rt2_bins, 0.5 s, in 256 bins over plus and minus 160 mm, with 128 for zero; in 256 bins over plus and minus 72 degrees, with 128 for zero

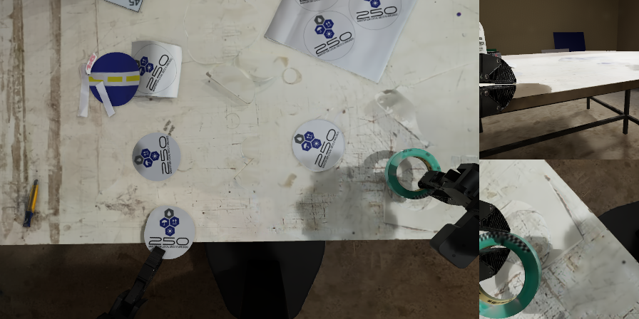R 261 -346 65, 0 0 -100, 64 77 0, 19. L 102 250 26, 87 -43 -23, -21 10 -97, 0. Camera 298 8 705, 3 7 -100, 0 -100 -7

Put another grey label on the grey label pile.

0 128 128 128 128 128 128 255 185 74 157 133 135 116 255
